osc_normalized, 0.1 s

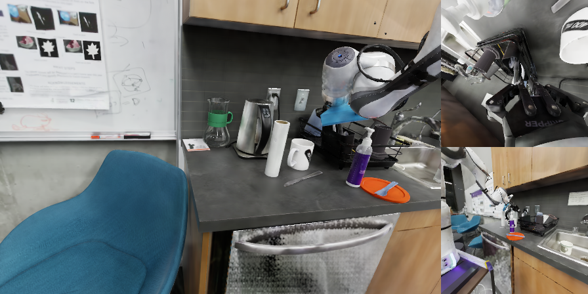R 575 -299 200, 27 -69 -67, 74 60 -32, 21. Camera 105 572 410, 75 -54 -38, -55 -83 8

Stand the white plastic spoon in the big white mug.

[0.011, -0.018, -0.015, 0.000, 0.000, 0.000, 0.53]
